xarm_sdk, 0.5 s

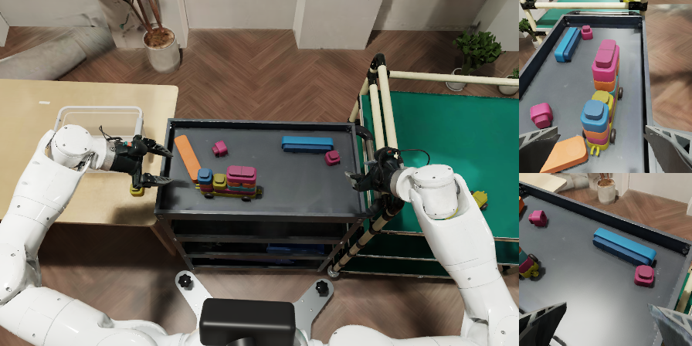R 479 -274 318, 56 43 -71, 54 -84 -8, 62. L 470 243 298, 16 -77 -62, -98 -17 -4, 67. Camera 8 -3 1199, 45 0 -89, 4 -100 3
right.set_servo_cartesian([478.6, -273.6, 318.4, -173.8, -44.2, 28.8])
right.set_gripper_position(709)
left.set_servo_cartesian([469.8, 243.5, 298.0, -176.5, -51.7, -82.9])
left.set_gripper_position(759)

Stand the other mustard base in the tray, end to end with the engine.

right.set_servo_cartesian([473.5, -331.6, 317.9, -172.9, -43.6, 18.9])
right.set_gripper_position(721)
left.set_servo_cartesian([469.8, 243.7, 297.7, -176.5, -51.7, -82.9])
left.set_gripper_position(772)
